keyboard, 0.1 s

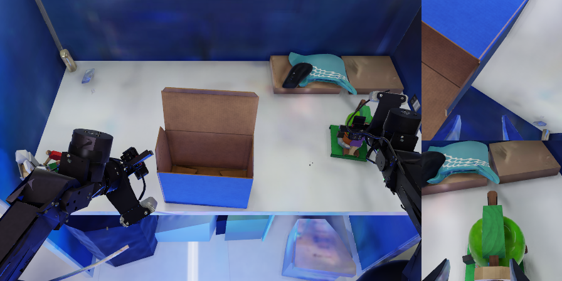R 406 678 531, 14 49 86, 99 1 -16, 44. L -159 619 357, 29 75 59, -82 51 -25, 31. Camera 854, 0 82 57, 100 0 0

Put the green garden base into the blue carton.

R> d3 f1 w1 L> a1 l1
